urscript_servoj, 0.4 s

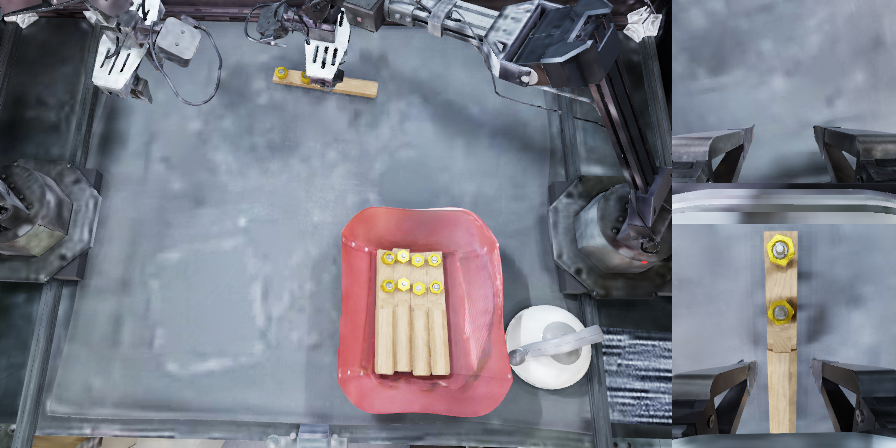R joints -32 43 -29 0 74 -23, 283 -3 41, 1 3 -100, 99 -14 1, 44. L joints 47 -12 34 -6 65 61, 196 266 133, -2 -10 -99, -98 22 0, 48. Camera -246 -27 831, 30 1 -95, 3 -100 0
servoj([-0.5629, 0.7460, -0.5119, 0.0060, 1.2880, -0.4051]) # right
rq_move(76) # right
servoj([0.8218, -0.2076, 0.5921, -0.1025, 1.1293, 1.0706]) # left
rq_move(57) # left

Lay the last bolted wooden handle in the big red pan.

servoj([-0.5593, 0.7696, -0.4938, 0.0009, 1.2845, -0.4004]) # right
rq_move(75) # right
rq_move(58) # left
